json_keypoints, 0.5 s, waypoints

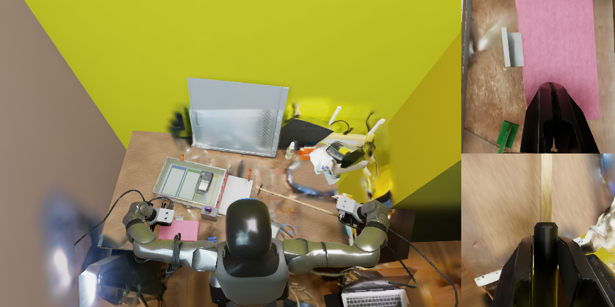R 159 -373 111, 15 31 -94, 90 -44 0, 18. L 172 307 61, -10 -43 -90, -98 19 2, 0. Camera -143 41 1156, 50 1 -87, -3 -100 -2
{"right": {"points": [141.8, -410.4, 223.4, 142.4, -365.1, 110.7, 176.6, -381.7, 110.6]}, "left": {"points": [183.5, 359.0, 168.7, 162.0, 308.7, 61.4, 181.7, 304.9, 61.1]}}

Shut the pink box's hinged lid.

{"right": {"points": [141.7, -410.4, 223.2, 150.5, -369.1, 110.4, 168.5, -377.8, 110.4]}, "left": {"points": [187.2, 358.2, 165.8, 166.9, 308.3, 58.1, 186.5, 304.4, 58.1]}}
